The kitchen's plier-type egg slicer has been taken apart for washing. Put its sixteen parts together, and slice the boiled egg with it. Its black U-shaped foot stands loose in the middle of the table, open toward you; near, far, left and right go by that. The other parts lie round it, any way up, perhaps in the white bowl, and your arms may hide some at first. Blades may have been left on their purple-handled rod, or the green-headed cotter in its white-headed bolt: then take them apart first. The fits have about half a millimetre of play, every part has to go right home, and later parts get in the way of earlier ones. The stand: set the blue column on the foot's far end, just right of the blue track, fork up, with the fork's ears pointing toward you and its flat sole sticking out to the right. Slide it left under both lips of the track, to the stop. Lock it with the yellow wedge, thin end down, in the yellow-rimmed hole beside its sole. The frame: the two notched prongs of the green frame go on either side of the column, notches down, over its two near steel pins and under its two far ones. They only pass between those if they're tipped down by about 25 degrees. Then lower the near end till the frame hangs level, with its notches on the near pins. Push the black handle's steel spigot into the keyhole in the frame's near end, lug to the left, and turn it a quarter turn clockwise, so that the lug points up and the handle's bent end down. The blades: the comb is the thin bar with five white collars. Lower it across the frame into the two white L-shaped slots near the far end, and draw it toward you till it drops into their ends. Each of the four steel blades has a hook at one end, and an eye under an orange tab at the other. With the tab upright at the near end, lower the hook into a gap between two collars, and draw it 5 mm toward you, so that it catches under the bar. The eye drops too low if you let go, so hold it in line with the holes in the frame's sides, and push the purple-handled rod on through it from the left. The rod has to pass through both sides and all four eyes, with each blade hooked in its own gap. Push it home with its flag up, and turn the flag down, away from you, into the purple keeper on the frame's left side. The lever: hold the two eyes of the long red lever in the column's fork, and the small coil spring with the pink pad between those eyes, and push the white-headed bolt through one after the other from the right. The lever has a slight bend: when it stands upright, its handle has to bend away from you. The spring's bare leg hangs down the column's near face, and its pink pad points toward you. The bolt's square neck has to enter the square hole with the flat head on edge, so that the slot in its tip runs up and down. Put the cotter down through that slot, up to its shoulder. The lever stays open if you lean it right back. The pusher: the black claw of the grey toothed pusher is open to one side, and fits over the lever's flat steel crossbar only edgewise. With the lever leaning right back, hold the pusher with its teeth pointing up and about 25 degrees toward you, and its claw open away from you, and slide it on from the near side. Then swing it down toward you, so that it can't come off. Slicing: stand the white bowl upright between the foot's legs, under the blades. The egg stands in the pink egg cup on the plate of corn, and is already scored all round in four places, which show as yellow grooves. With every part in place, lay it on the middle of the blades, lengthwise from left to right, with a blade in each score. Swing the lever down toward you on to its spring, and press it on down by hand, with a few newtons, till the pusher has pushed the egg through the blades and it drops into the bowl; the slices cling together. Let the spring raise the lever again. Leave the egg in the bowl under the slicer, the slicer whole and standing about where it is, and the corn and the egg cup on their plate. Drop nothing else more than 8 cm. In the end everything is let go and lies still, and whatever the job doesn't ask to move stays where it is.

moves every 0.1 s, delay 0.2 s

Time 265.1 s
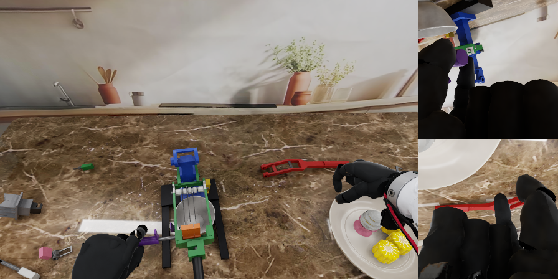C546 R578626328433573509461476411019e605576213 L464628299564558550490441580013e401584190

R536506512499504491500
R523503508499503495500
R523503508499503495500
R529505510499504493500
